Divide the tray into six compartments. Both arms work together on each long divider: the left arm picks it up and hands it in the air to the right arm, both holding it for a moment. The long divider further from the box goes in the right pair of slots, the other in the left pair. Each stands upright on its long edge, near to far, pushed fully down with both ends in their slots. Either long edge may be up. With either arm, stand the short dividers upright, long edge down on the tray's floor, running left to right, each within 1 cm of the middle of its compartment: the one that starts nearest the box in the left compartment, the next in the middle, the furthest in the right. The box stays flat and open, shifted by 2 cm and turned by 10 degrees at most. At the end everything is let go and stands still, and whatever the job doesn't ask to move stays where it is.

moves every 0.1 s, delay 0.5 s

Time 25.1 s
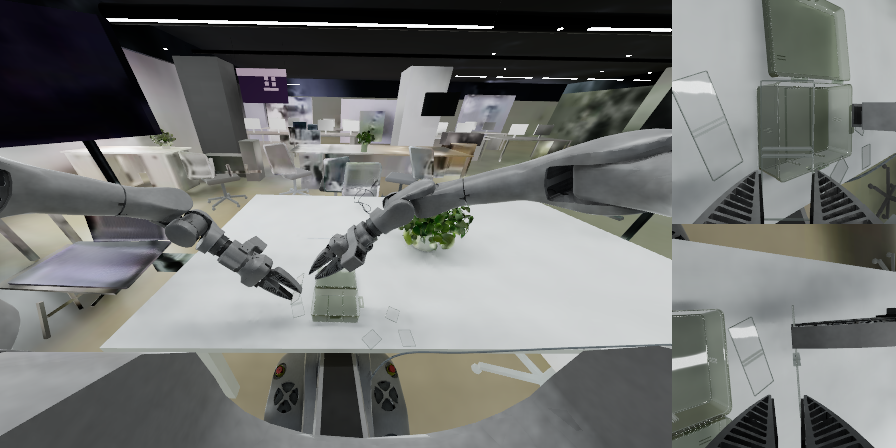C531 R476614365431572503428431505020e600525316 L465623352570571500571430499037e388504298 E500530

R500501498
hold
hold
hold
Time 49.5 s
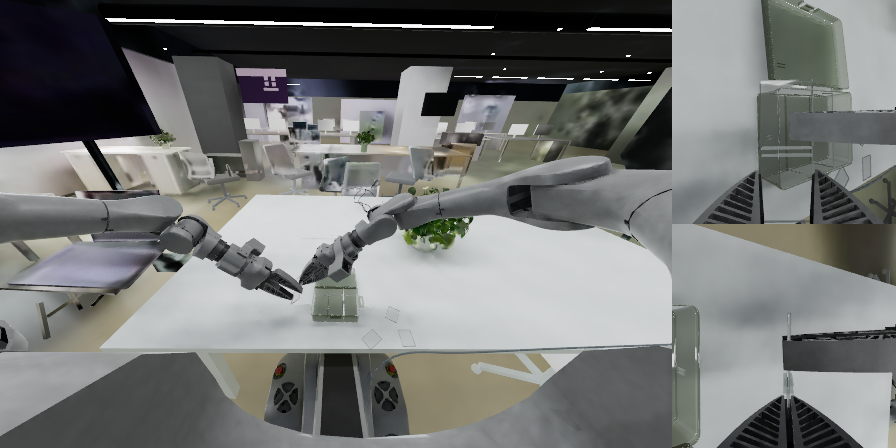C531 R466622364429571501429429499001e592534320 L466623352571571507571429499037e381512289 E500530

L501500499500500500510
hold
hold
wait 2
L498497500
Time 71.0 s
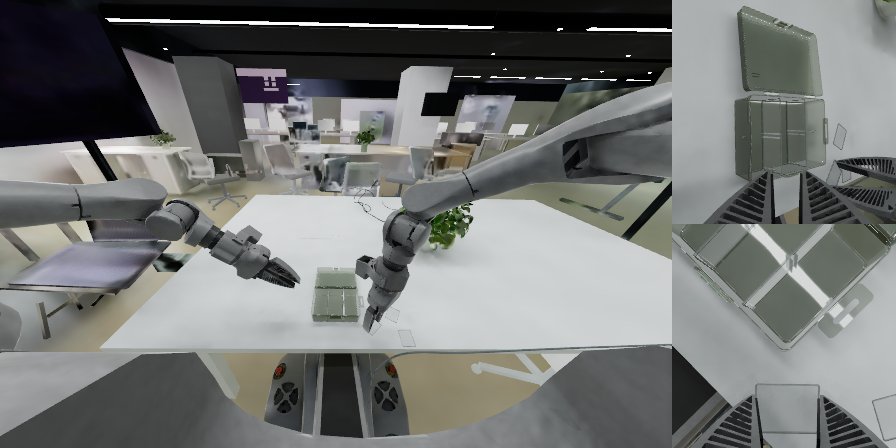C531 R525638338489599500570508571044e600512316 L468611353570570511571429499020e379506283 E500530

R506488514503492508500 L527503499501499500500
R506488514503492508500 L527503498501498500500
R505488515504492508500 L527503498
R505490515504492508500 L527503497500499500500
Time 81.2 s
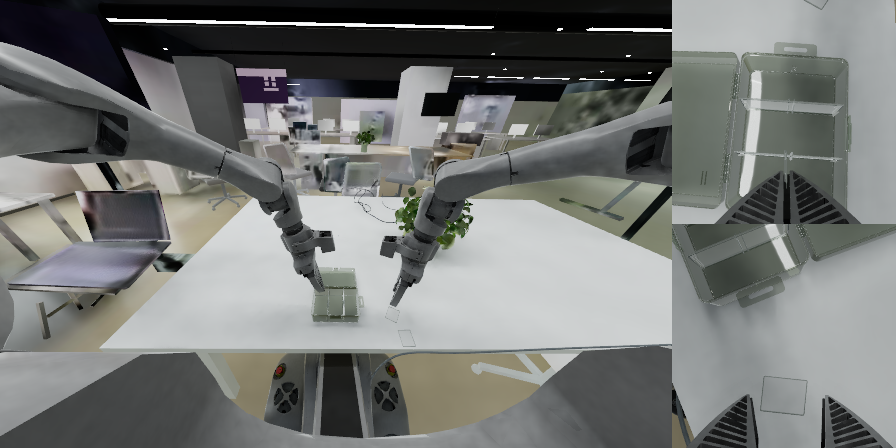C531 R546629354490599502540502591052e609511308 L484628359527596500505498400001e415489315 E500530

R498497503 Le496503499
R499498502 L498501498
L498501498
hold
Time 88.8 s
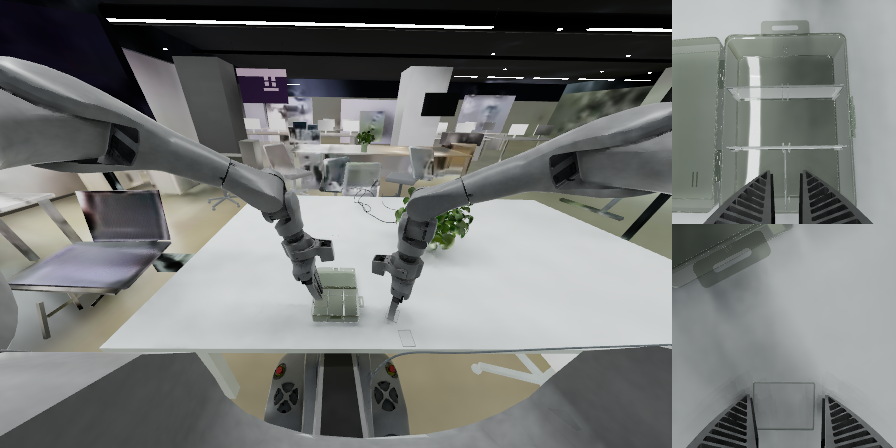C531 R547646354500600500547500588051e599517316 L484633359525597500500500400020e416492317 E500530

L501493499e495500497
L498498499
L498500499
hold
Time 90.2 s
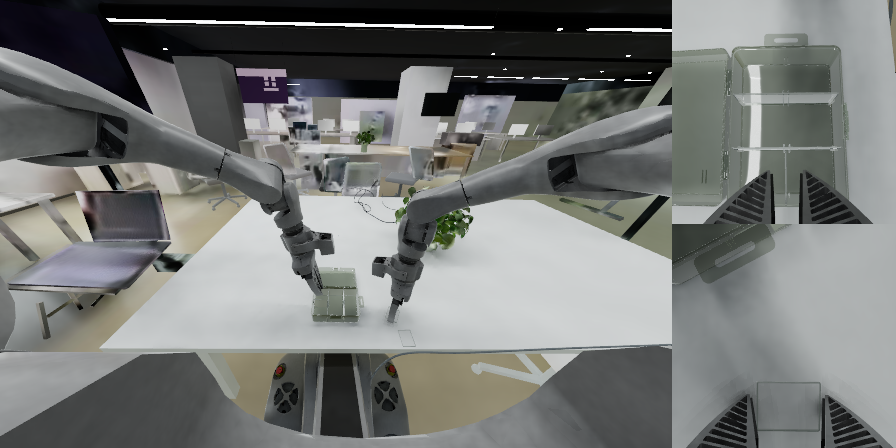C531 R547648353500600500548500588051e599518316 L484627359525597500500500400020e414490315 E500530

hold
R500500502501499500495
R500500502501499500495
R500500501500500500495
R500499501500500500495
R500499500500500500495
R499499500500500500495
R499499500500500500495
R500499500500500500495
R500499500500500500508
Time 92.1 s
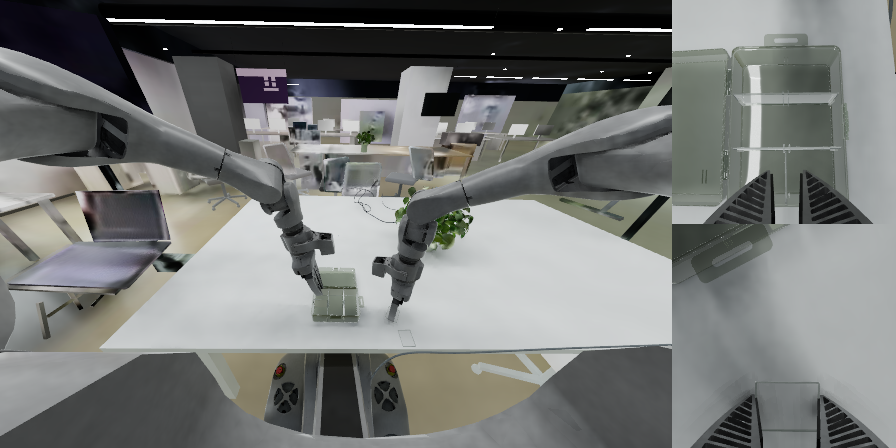C531 R547648353500600500548500588044e600518316 L484627359526597500501500400020e414490315 E500530

R497479506502495510500 L514497498495481494500
R495480507502495510500 L514498496495482494500
R493481507502495510500 L514498496496482494500e486516496
R492483507503495510500 L515497497496482493500e485516495
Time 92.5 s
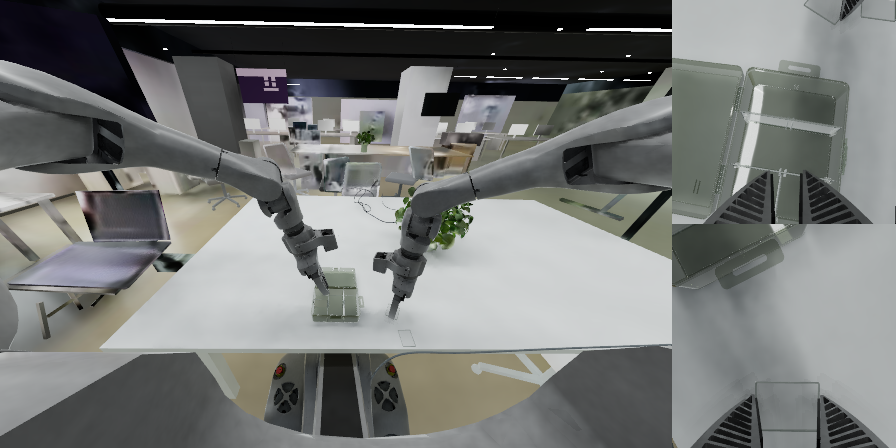C531 R547642352497600499545502589044e602515314 L490625358533594501520494402020e411493314 E500530

R491484507503495510500 L514500495494482493500
R491485507503494510500 L516497498494482493500
R491486508503494510500 L517495499494482492500
R490487508503495510500 L517495498494483492500
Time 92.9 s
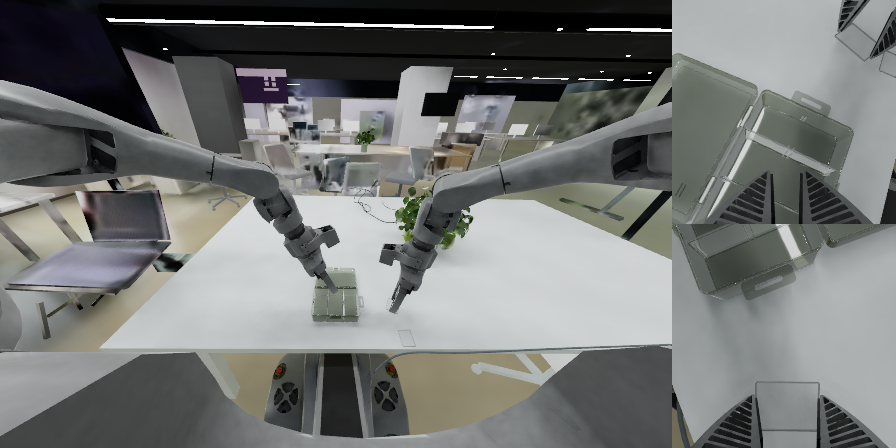C531 R545635353484599499538507592044e610512307 L496623358541591506544486411020e407496313 E500530

R491489508504495510500 L517495499493483492500
R492490508504495510500 L517495499492483491500
R492491507504495510500 L517496499492484491500e490517495
R493493506504495509500 L516496499492484491500
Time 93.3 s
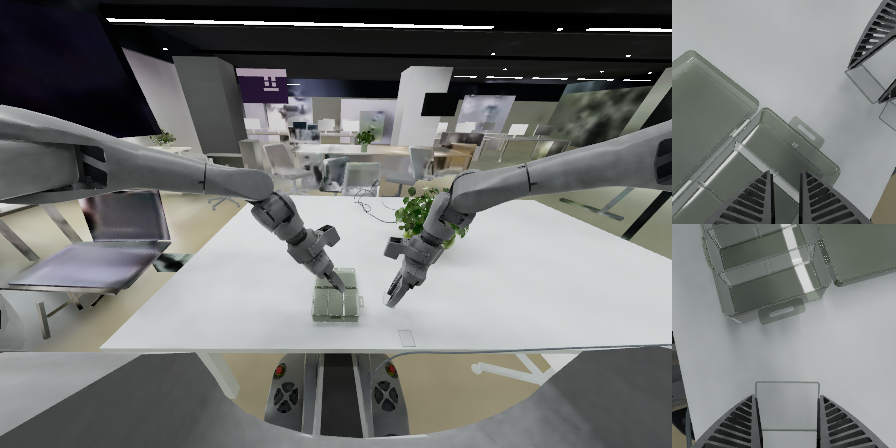C531 R541630354471596499529509595044e615512300 L502622357548587510563475426020e402501311 E500530

R494496504503495509500 L515498497491484490500
R494497504503495509500 L515497498491484490500
R496498503503496510500 L516496499491484491500
R497499501504496510500 L516496499491484491500
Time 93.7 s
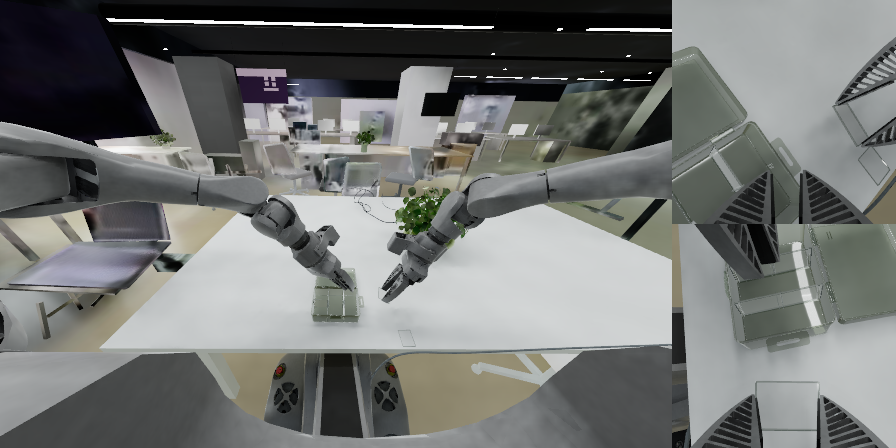C531 R537626356457590500520509598044e619515295 L509619356555582514574460445020e399505310 E500530

R499500501504496509500 L516496499491484491500
R500500500504495509500 L515497499490483491500
R501501500504495509500 L512498499492486493500
R502501500504496509500 L509499499494489494500
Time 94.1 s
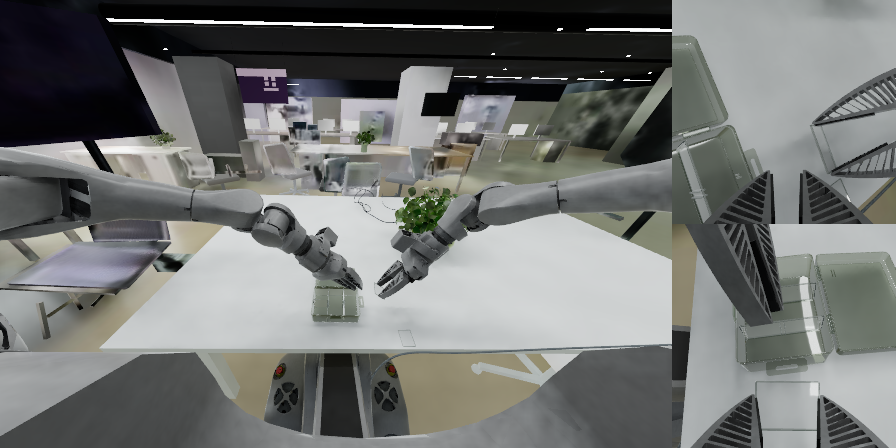C531 R533623358445584501511506599044e622519291 L516618355563576518576444467020e395511308 E500530

R502501500503498505500 L504500499496494497500
R502502500 L501501500498497499500
hold
hold
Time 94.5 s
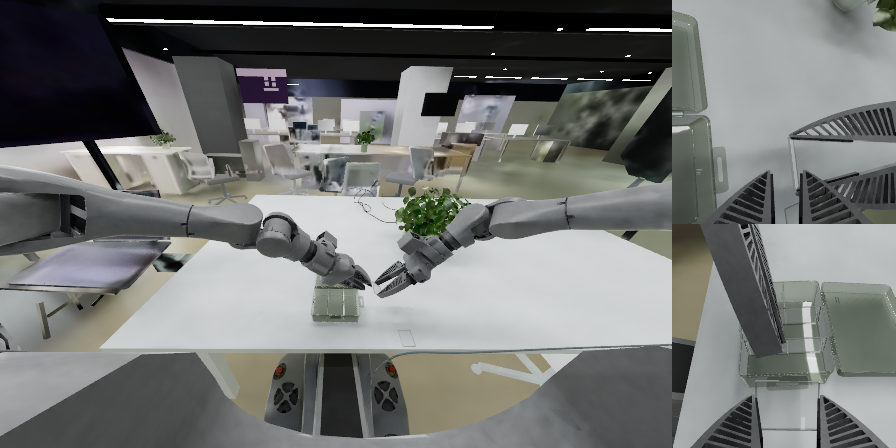C531 R532622358434575501504502600044e623523287 L523616355568570523573432491020e394516307 E500530

hold
R501500501
hold
hold
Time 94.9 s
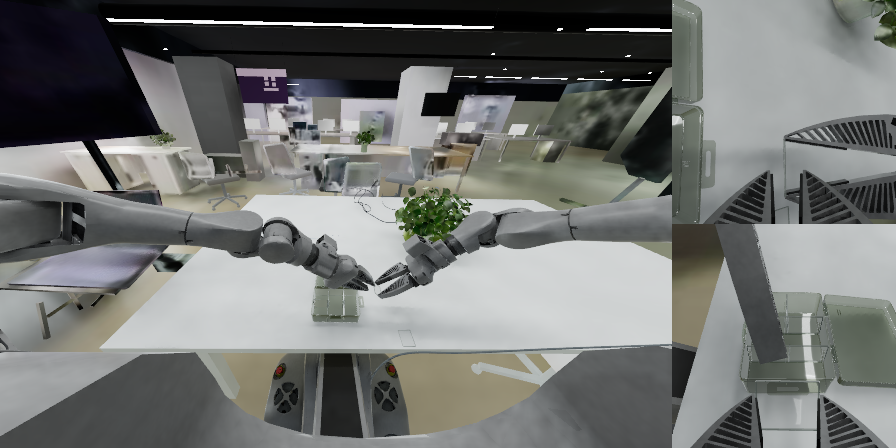C531 R532623357429571501502500600044e624526285 L525615355569568525571429499020e394518306 E500530

hold
hold
hold
L507507502
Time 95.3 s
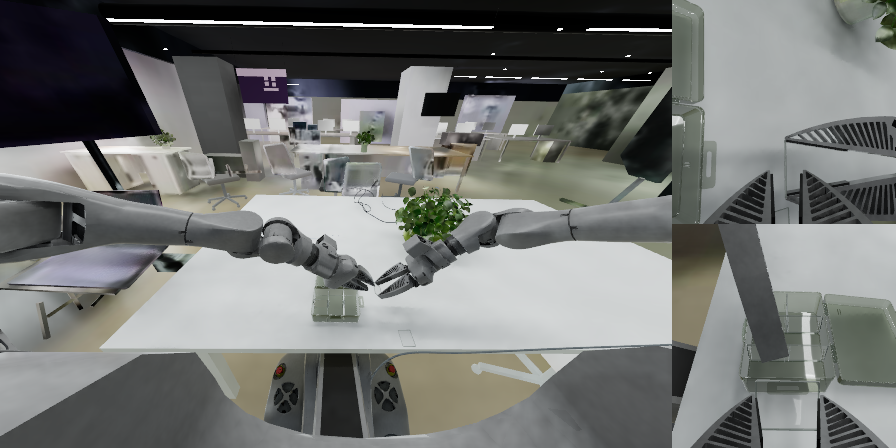C531 R532623358429571501501500600044e624526285 L524615355569568525571429499020e394519307 E500530

L514513504
L515515506
L513513506
L509509505
L506506504
L503502504502501500486
L501500504502501500486
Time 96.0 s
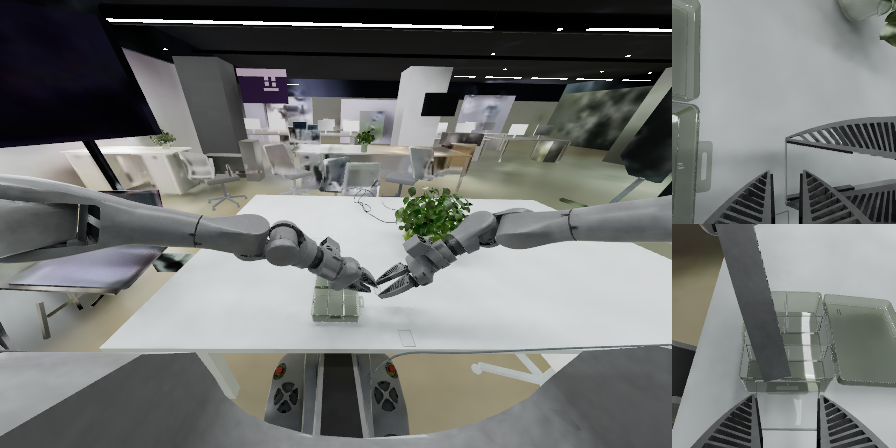C531 R532623358429571502501499600044e624526285 L528619356569569525571429500020e397520309 E500530

L500500503
L500500501501500500505
hold
hold
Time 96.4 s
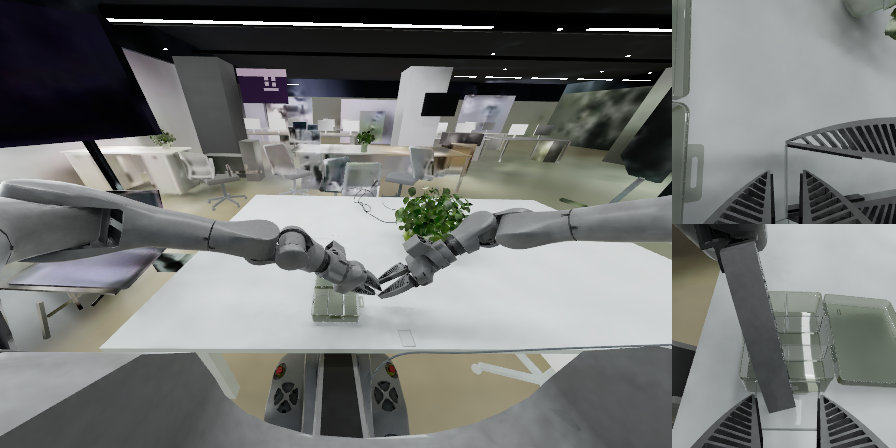C531 R532623358429571502501499600044e624526285 L531622357569568525571429500015e400523312 E500530

hold
hold
hold
hold
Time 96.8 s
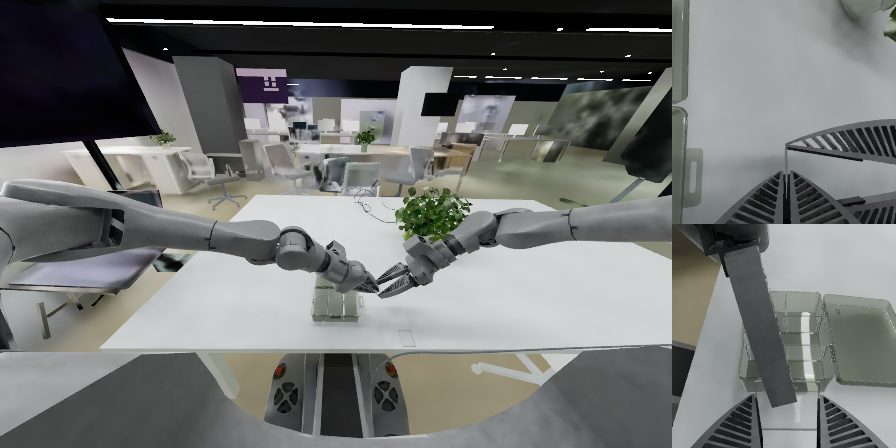C531 R532623358429571502501499600044e624526285 L531622357569568525571429499001e400523312 E500530

L500500501500500500519
L500500501500500500519
L500501500500500500512
hold
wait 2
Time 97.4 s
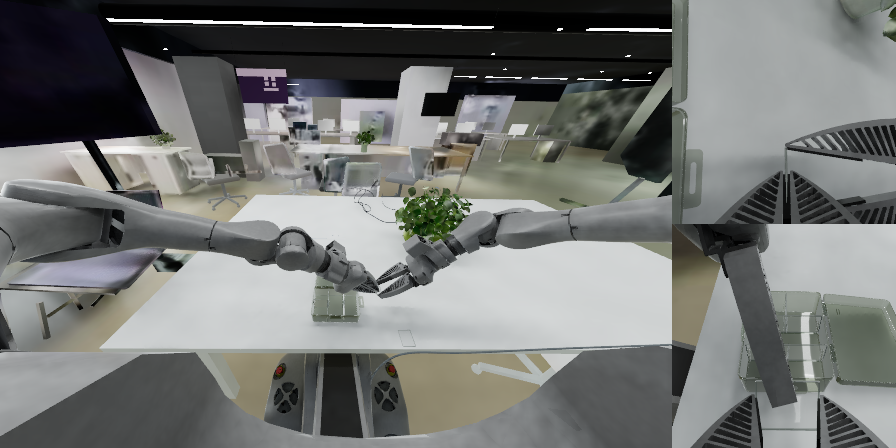C531 R532623358429571502502499600044e624526285 L531622357569568525571429499005e400523312 E500530

hold
hold
hold
hold
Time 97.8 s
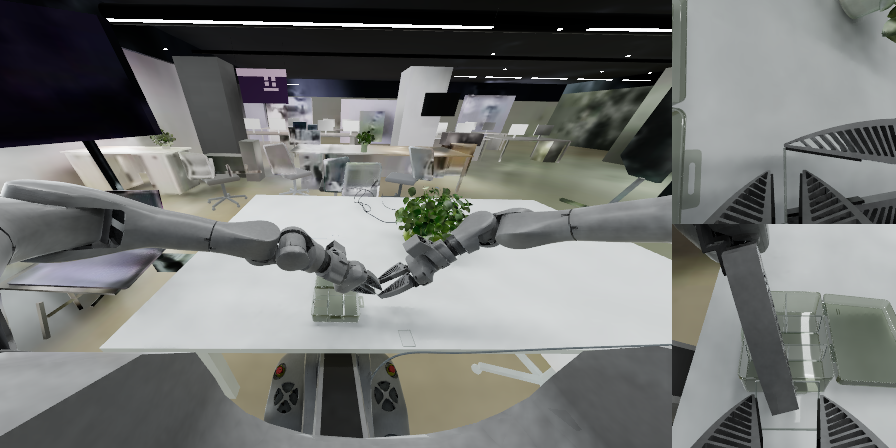C531 R532623358429571502501499600044e624526285 L531622357569568525571429499019e400523312 E500530

hold
L500500500500500500487
L500500500500500500486
L500499500500500500495
L500499500500500500505
L500500500500500500505
L500500500500500500505
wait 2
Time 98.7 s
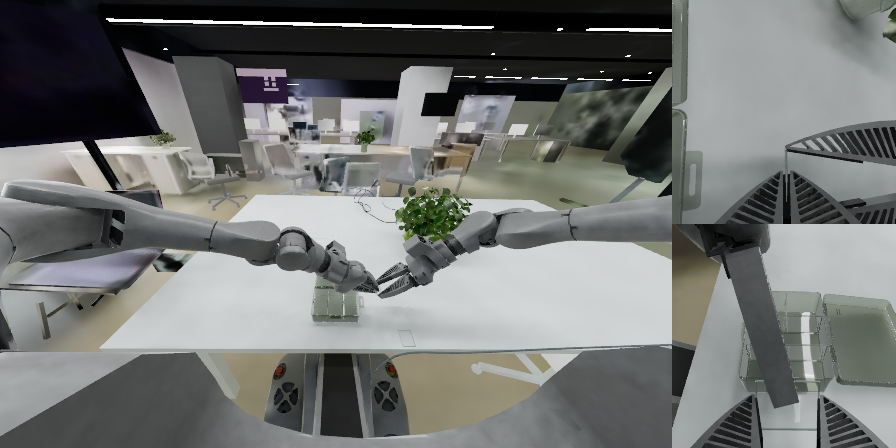C531 R532623358429571502501499600044e624526285 L531622357569568526571429499001e400523312 E500530

L500499500500500500496
hold
hold
hold
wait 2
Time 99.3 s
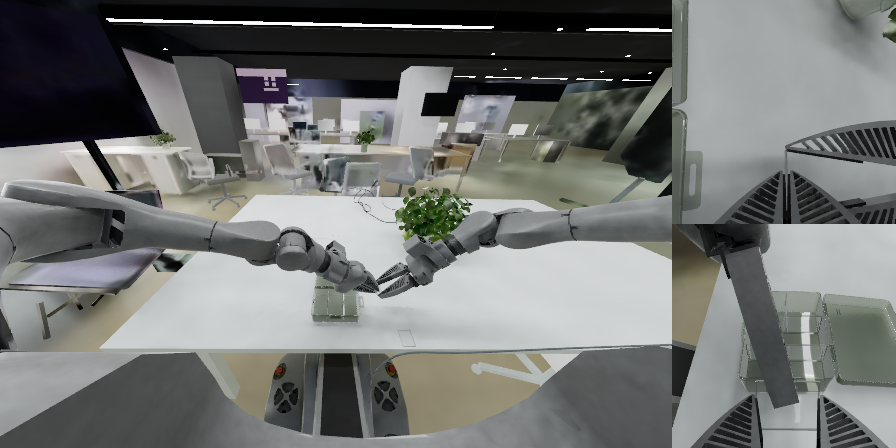C531 R532623358429571502501499600044e624526285 L531622357569568526571429499001e400523312 E500530

hold
hold
hold
R500500500500500500514
R500500500500500500507
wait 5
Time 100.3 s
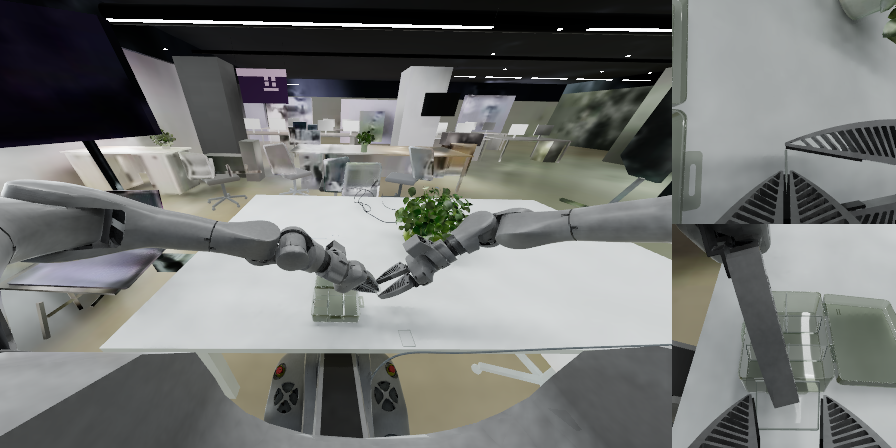C531 R532623358429571502501499600051e624526285 L531622358569568526571429499001e400523312 E500530

R505496500
R510491499
R517487499500500497500 L493499499502506502500
R521487497500500495500 L487498499505513505500
R519491494501500492500 L480499503509519508500
R518496490501499489500 L479500504511523510500
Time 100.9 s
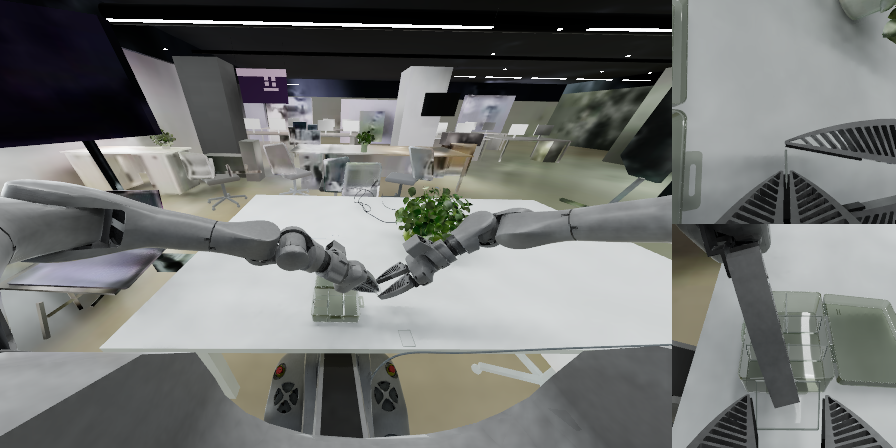C531 R533623358429571501501499600052e624526285 L531622358569568526571429499001e400523312 E500530

R513500489501499488500e502486493 L479501504512525511500
R510503490501500488500e501484498 L480502504512525510500
R508502495503499488500 L480502503511525510500e514486507
R507504494502499488500 L479503503511525511500
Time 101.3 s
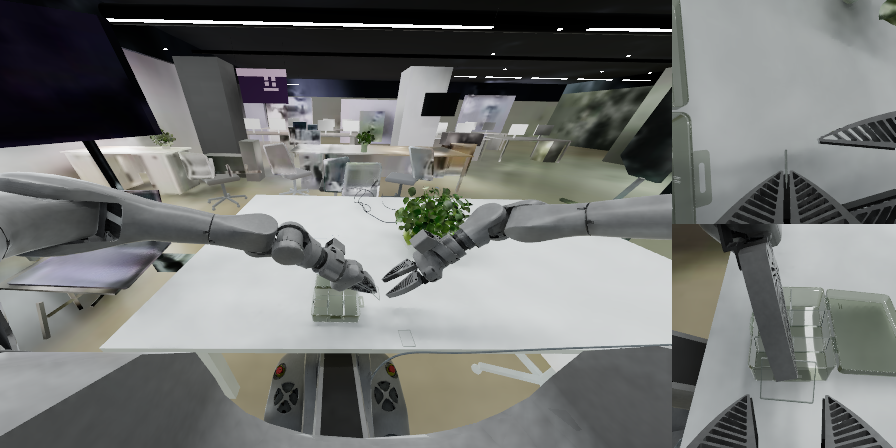C531 R539619356433574500501500600052e625524281 L528622356568570520573433487001e400519312 E500530

R507507491501499487500 L480503502511525511500
R508508490501499487500 L480502502511525511500
R508508489501498487500 L480502502511525511500
R508508489501498487500e494478515 L480502502510525511500
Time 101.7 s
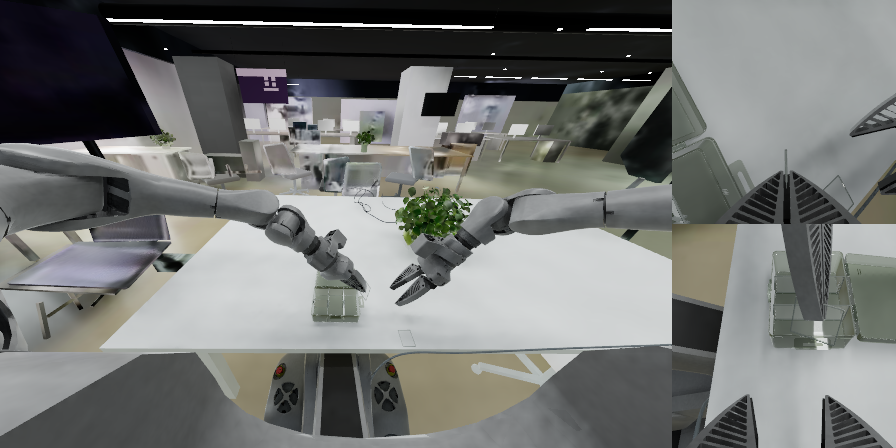C531 R544621350446584499500501600052e626520279 L520622357563577509571448452001e404511315 E500530

R508509489501499487500e492477518 L480502502510525511500
R508507491501499487500 L480502503511525511500e511490502
R508508489501498487500 L481502502511526510500e509491501
R508510486500498487500 L482504498510525510500
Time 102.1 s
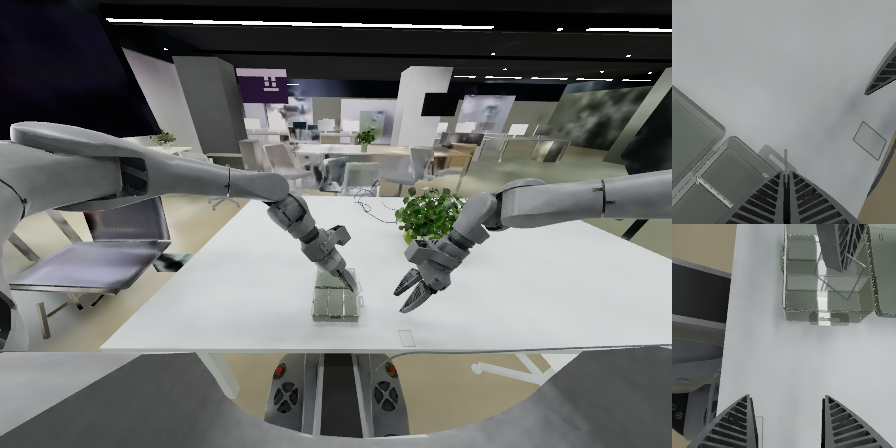C531 R547624345461592499499500600052e625515281 L512623357552586500554468422001e410505317 E500530

R508511485500499488500 L487512499509520508500
R508511485500499488500 L493518500507516506500
R507510486499499489500 L497516498503509503500
R506509488499498491500 L501508498501503500500
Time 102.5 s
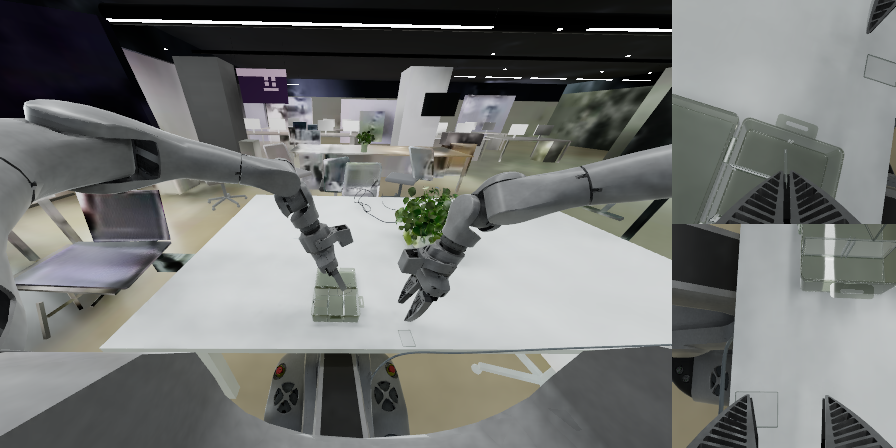C531 R550627341478597500497499600052e622508288 L503624359537593498526488404001e416500319 E500530

R504506493500499495500 L501505499
R501503497 L500505499
L500503499
L500502500
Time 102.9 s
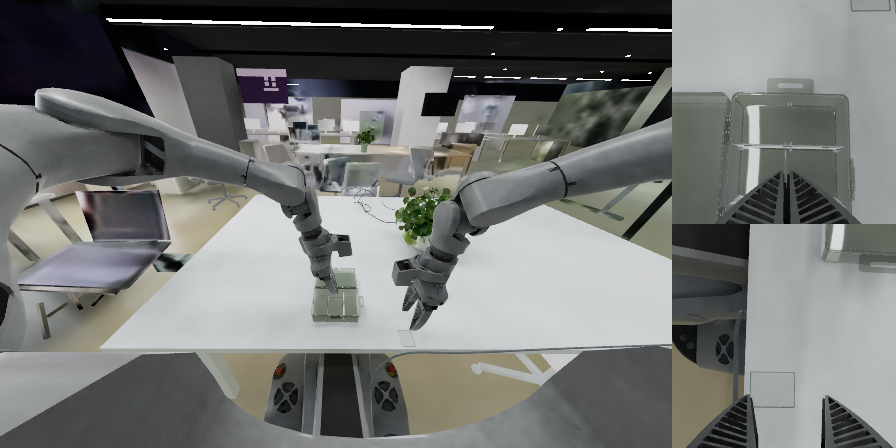C531 R552630336494600501497499600052e617505297 L497630359526597500502500400001e419498320 E500530

L500502500
L500502500
hold
hold
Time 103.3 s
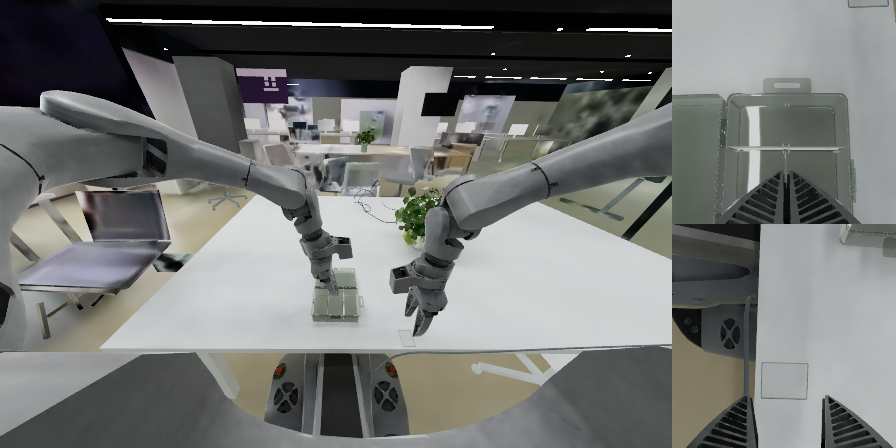C531 R554632333500600500496500600052e614505301 L497631359526596500501500400001e420498320 E500530

hold
hold
L500501500
hold
L500501500
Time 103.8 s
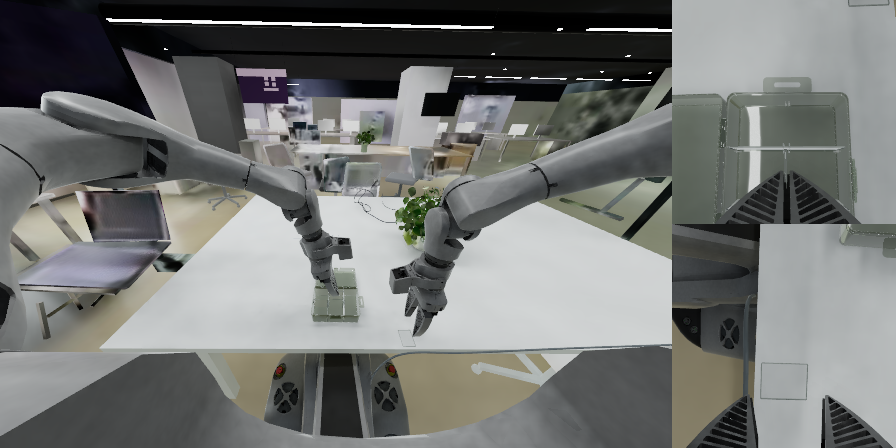C531 R554632333500600500496500600052e614505301 L497631359526596500501500400001e420498320 E500530

L500501500
hold
L500501500
L500501501
L500502501
hold
hold
L500501500
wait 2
L500501500
L500502500
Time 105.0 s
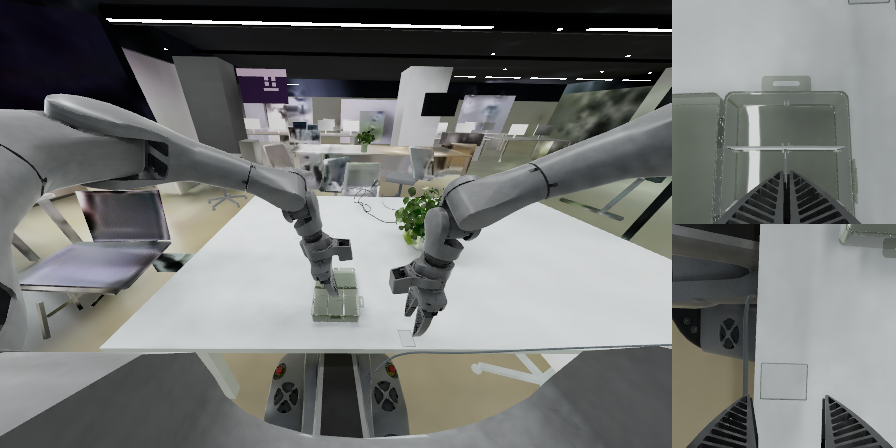C531 R554632333500600500496500600052e614505301 L497632358526596500501500400001e420499320 E500530

L500503500
L500503500
L500503499
L500504499
L500505499
L500506500
L500506500
L500506500
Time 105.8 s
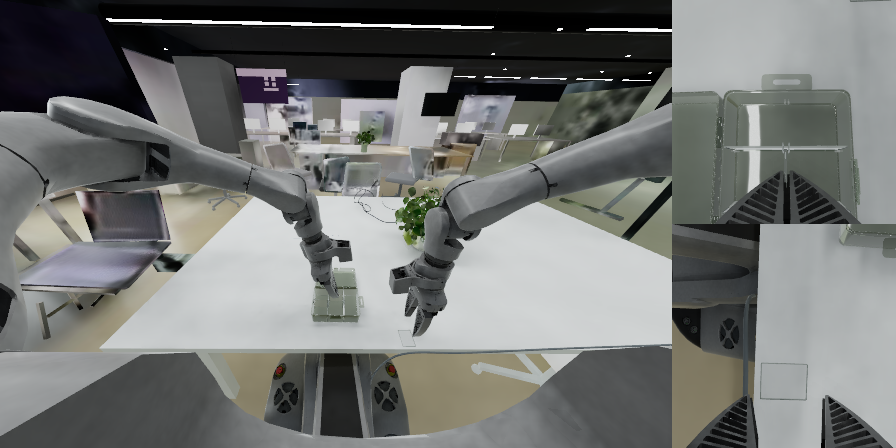C531 R554632333500600500496500600052e614505301 L497633359526596500501500400001e420500321 E500530

L500507499
L500507499
L500507499500501500500
L500506500
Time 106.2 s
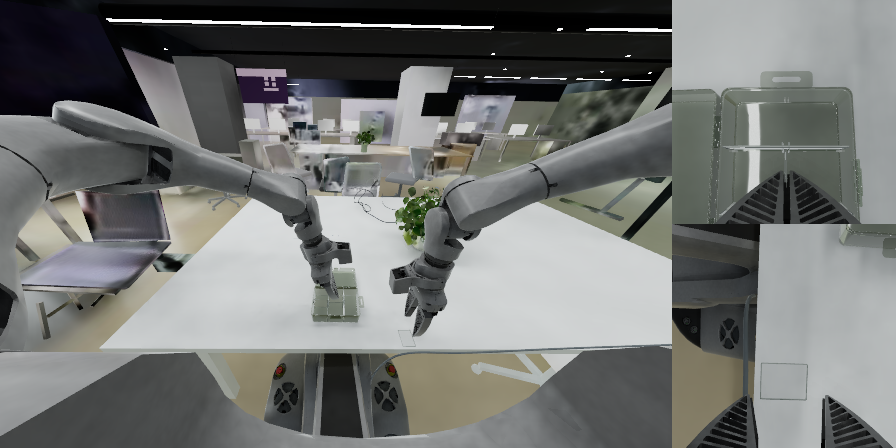C531 R554632333500600500496500600052e614505301 L497635358526596500501500400001e420501321 E500530

L500505499
L500505498
L500505499
L500504500
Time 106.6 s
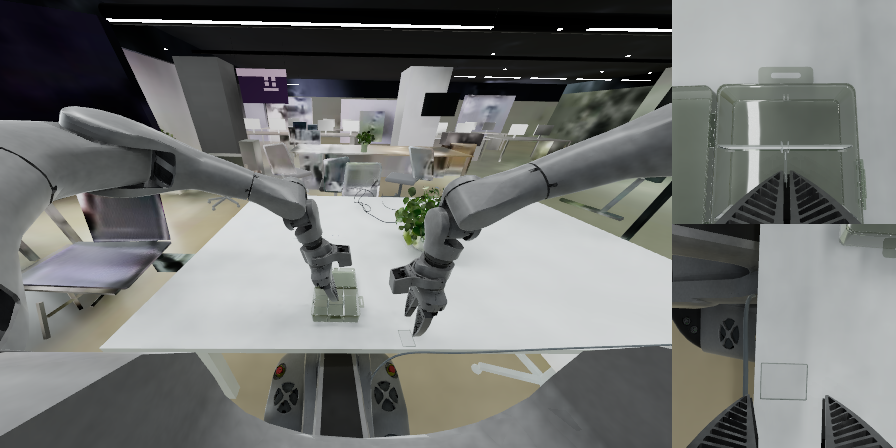C531 R554632333500600500496500600052e614505301 L497638358526596501501500400001e420503321 E500530

L500504500
L500503499
L500503499
hold
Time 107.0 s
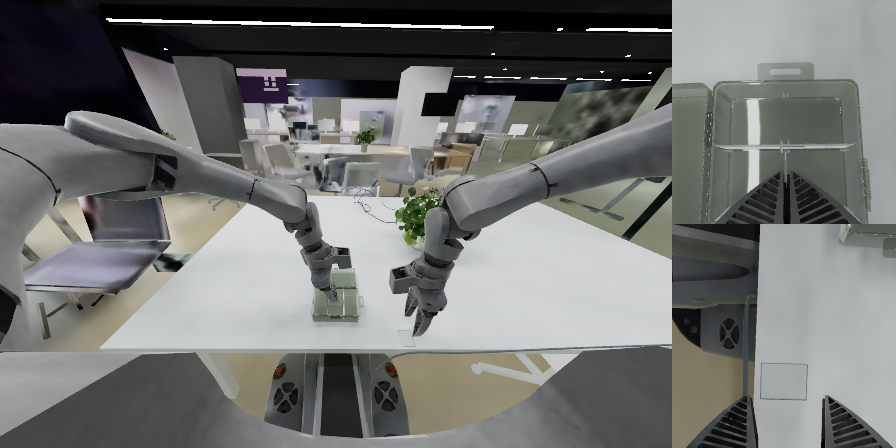C531 R554632333500600500496500600052e614505301 L497640358526596500500500400001e421504322 E500530

hold
hold
hold
R500513500 L500500500500500500520
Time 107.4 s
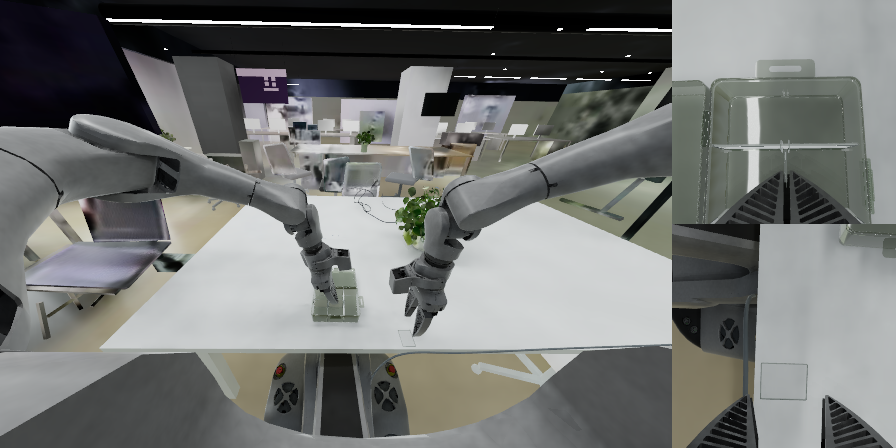C531 R554632333500600500496500600052e614505301 L497641358526596500500500400001e421505322 E500530

R499526500 L500500500500500500520
R497533498499501500500 L500500500500500500516
R496535498
R498524496 L500488500
R498513496 L500479500
R498506500 L500475499
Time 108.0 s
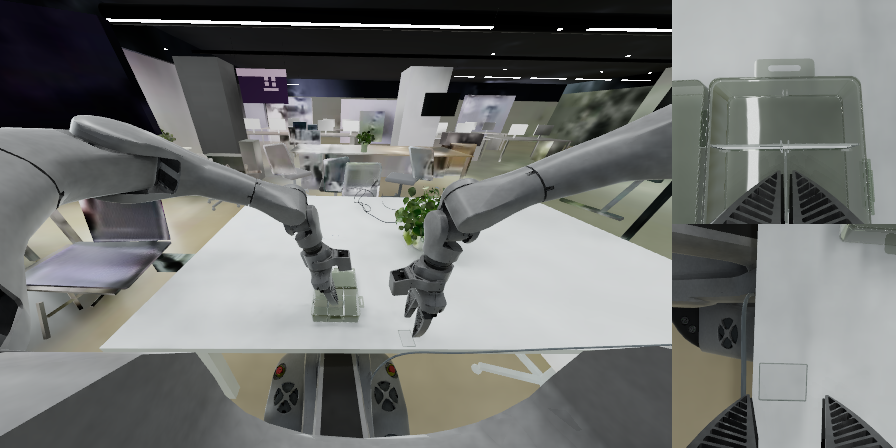C531 R554635334500600501496499600052e613507302 L497642358526596500500500400011e421505322 E500530

R498503501 L500484499
R498501502 L500487499
R499500502 L499487498
R499500502 L500486498
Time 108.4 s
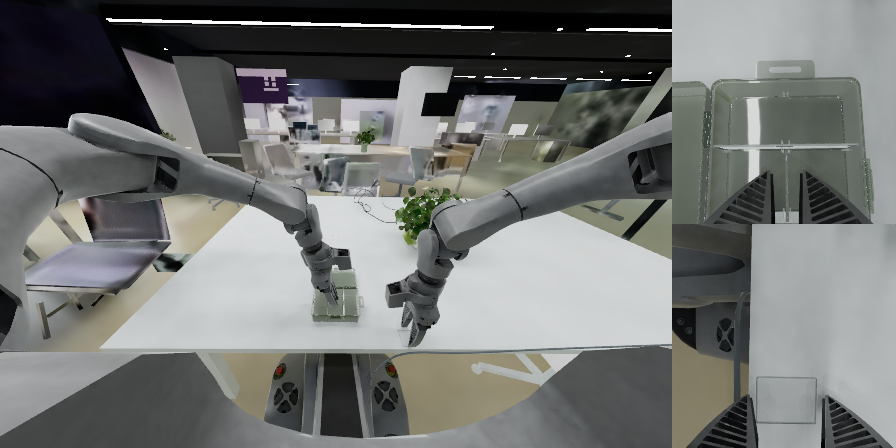C531 R554646333501600500497500600052e611513306 L497640359526596500500501400020e421504322 E500530

R499500502 L500488498
R499500502 L500490498
L499491497
L499491497
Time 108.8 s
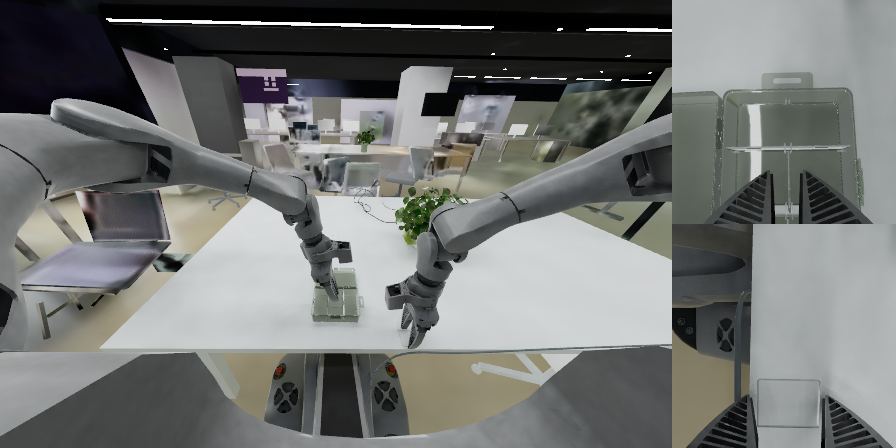C531 R553647333501600499497501600052e611514306 L497634359526596501499501400020e420500321 E500530

L500491497
L500492498
L500495498
L500497498
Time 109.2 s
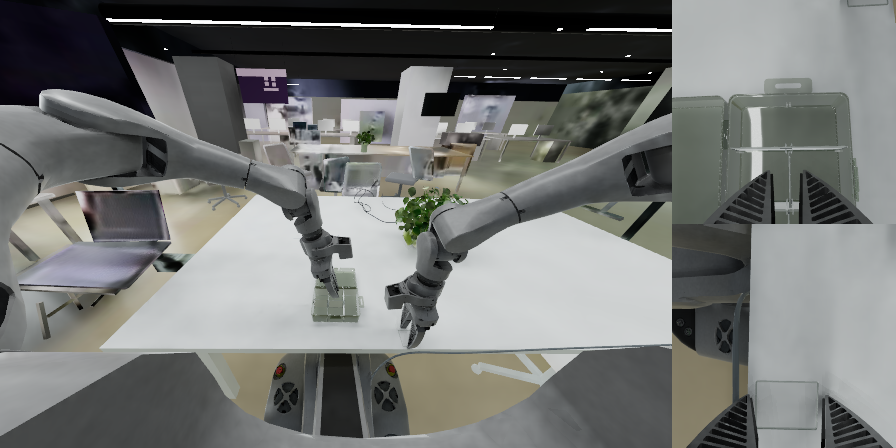C531 R553647333500600500497500600052e611514306 L497630359526596501500501400020e420498320 E500530

L500497497
L500497497
L500498497
L499499498
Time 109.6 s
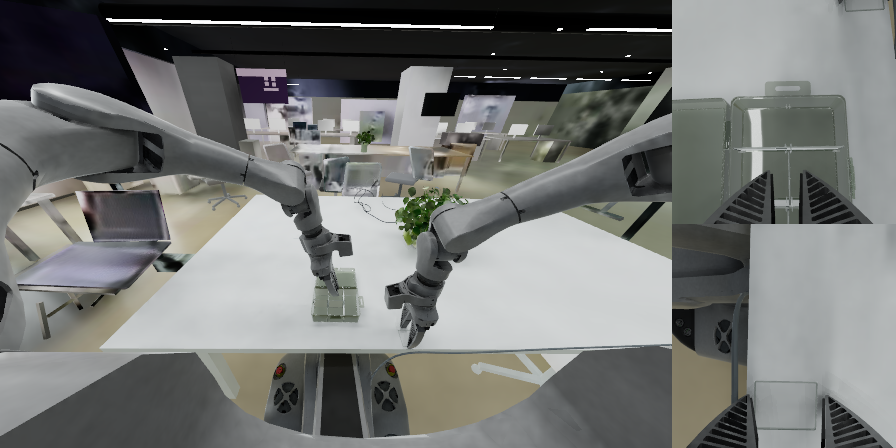C531 R553647333500600500497500600052e611514306 L497628359526596501499501400020e419496319 E500530

hold
hold
hold
hold
R500501500
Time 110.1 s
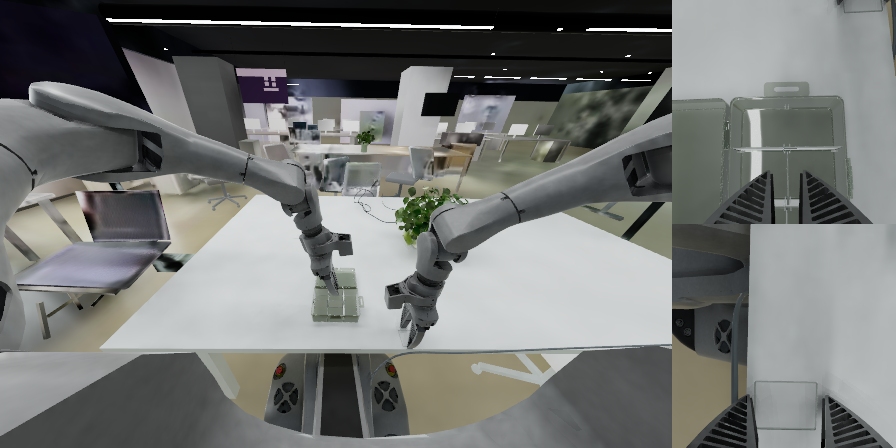C531 R553647333500600500497500600052e611514306 L497627359526596500500501400020e419496319 E500530

R500503500
R500503499
R500502499
hold
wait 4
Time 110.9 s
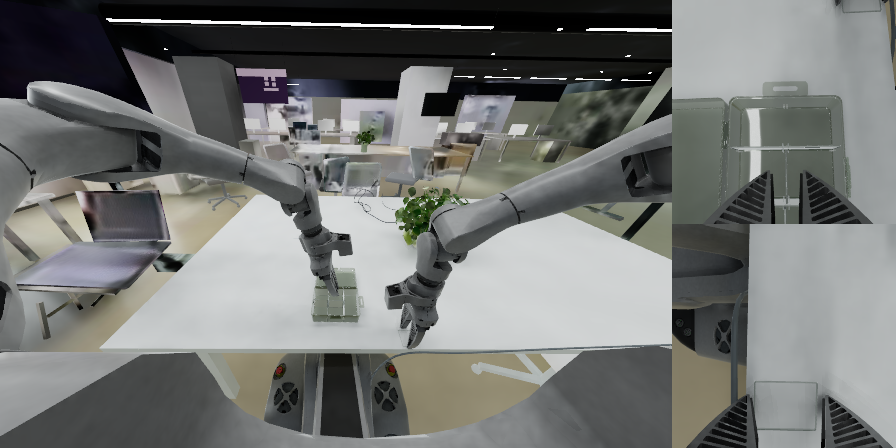C531 R553647333500600500497500600052e611514306 L497627358526596500500500400020e419496319 E500530

hold
hold
hold
R500501500
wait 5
R500500500500500500495
R500500500500500500495
R500500499500501500495
R500500499500501500495
R500500499500500500495
R500500499500500500495
R500500499500500500495
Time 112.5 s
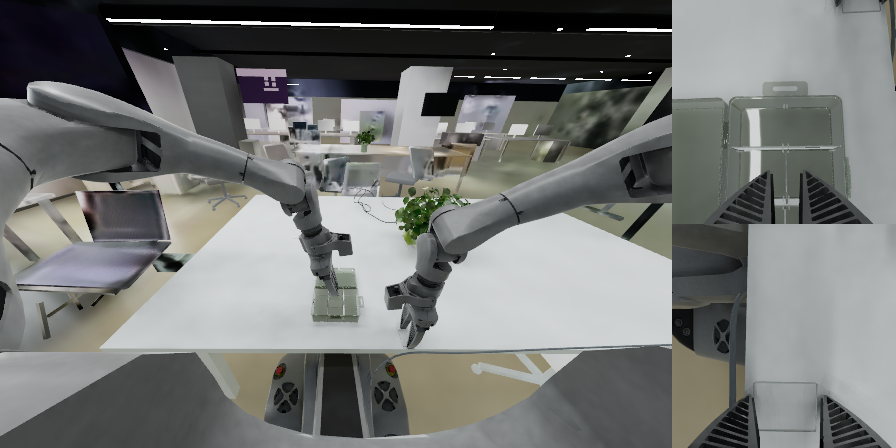C531 R553648334500600500497500600048e611514306 L497627358526596500500500400020e419496319 E500530

R500498500500500500495
R500497500500500500508
R500498500
R500498500
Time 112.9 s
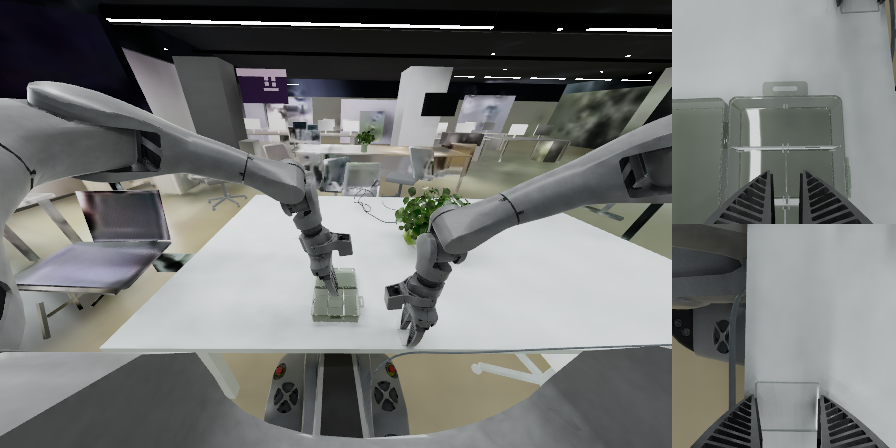C531 R553648333500600500497500600045e611515306 L497627358526596500500500400020e419496319 E500530

R501498501
R501498501
R500498501
hold
